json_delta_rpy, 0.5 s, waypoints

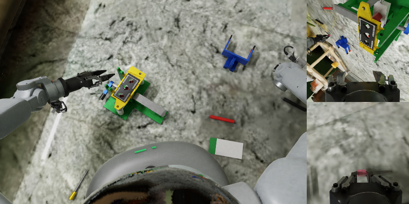R 431 -686 42, 29 -41 -87, -81 -59 0, 22. L 507 94 256, 28 -87 -41, 56 49 -66, 66. Camera 115 -5 1261, 24 -5 -97, -20 -98 0

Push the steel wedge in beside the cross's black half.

{"right": {"position": {"x": -0.5, "y": -1.6, "z": 22.5}, "grip": 0.00}, "left": {"position": {"x": 0.1, "y": 0.3, "z": 0.0}, "rotation": {"roll": 0.0, "pitch": 0.0, "yaw": 0.1}}}
